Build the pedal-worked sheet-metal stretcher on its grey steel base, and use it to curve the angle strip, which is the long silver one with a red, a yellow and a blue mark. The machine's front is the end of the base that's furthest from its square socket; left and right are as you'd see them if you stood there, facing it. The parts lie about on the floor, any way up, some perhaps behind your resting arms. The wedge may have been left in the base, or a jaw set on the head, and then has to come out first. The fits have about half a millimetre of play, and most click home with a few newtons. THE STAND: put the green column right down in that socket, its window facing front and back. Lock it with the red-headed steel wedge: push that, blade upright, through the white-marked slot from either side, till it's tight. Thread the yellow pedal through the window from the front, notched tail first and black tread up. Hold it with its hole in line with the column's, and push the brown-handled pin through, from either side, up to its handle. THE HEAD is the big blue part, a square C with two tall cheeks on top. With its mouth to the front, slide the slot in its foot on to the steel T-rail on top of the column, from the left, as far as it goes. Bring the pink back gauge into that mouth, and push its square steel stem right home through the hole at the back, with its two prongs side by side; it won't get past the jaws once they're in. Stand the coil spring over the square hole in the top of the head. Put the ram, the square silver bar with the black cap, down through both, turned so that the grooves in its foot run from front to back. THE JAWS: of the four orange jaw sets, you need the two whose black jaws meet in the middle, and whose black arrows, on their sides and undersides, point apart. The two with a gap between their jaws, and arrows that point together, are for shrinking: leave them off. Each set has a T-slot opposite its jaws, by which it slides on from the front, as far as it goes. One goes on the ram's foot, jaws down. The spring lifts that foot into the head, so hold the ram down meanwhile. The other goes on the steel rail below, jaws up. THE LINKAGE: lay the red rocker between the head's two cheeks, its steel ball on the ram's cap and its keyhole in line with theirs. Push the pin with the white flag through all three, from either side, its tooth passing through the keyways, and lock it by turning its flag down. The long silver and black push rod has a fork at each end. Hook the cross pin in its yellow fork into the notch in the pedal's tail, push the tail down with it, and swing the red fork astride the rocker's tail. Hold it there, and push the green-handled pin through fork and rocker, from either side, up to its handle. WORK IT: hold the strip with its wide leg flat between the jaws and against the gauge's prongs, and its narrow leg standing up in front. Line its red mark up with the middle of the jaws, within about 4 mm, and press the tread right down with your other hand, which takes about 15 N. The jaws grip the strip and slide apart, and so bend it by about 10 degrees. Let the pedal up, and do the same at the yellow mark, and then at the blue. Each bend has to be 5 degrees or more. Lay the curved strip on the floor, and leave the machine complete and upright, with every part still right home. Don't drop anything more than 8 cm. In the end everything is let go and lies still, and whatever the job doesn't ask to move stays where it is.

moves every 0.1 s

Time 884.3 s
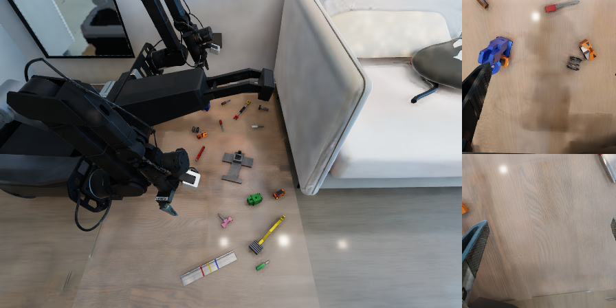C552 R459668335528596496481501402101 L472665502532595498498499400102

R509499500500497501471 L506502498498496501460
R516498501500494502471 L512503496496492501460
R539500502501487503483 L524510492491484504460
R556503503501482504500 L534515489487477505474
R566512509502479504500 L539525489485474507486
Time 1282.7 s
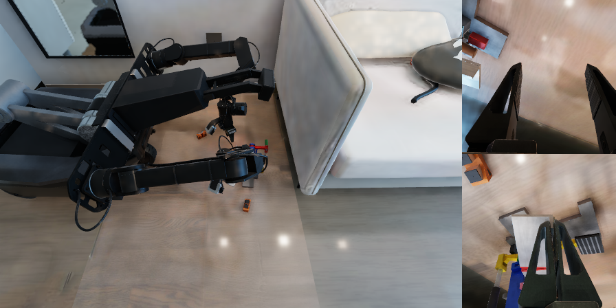C552 R496713378506600506413502550003 L501716445514599490460515590051

R481500499501496500498 L525481566506498506500
R482500496500496501498 L517474564506498507500
R486500495 L512471562505498507500
R488507474500493502498 L506472550504497505500
R487514453500487503498 L503475542504497504500
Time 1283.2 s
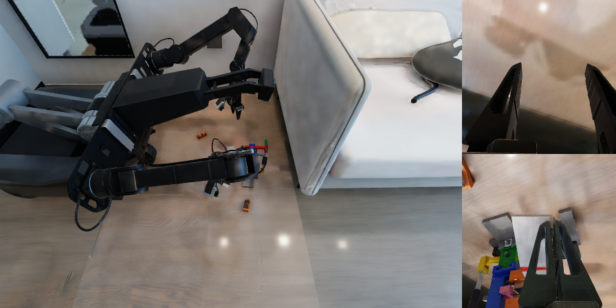C552 R489715374503599510408499540003 L508703472503600498457503590051

R484513432497485503498 L499483526502498503500
R483508429498484502498 L499489518502499502500
R482512429498483501498 L500495508
R483519431497483500498 L500498504
R483527434498483499498
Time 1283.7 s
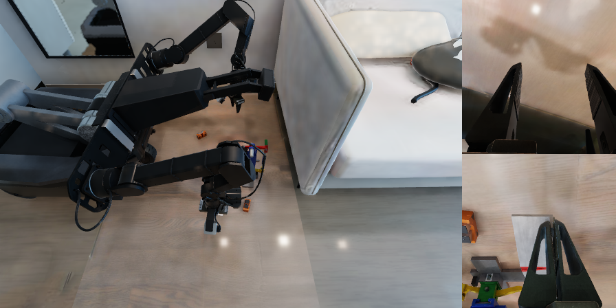C552 R483722343500599511400499508003 L507700478501600500456500590051

R480533435498483499498
R481532444498488499498
R483529454498492500498
R491526474499496500498
R497525488
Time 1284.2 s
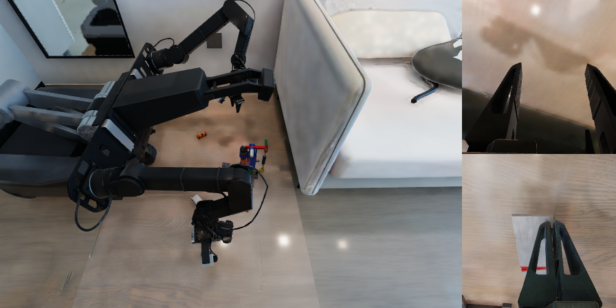C552 R476736323499600509400500491003 L507700478500600500456500590051

R499518497
R499512499
R499506500
R500502499
hold
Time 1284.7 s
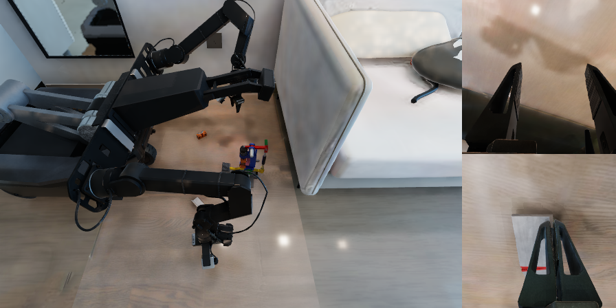C552 R476740323500600509400501491003 L507700478500600500456500590051

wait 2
R499501500
R499503500
R499504501
R499504501
R499503501
R499503500
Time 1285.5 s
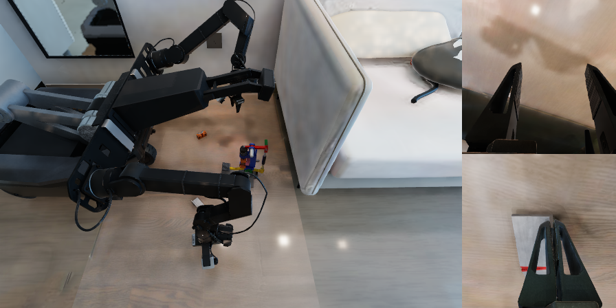C552 R476742323500600509400500490003 L507700478500600500456500590051

R500504501
R500504501
R500504502
R499503501
R500500500
hold
R500499500
hold
R500500500500500500520
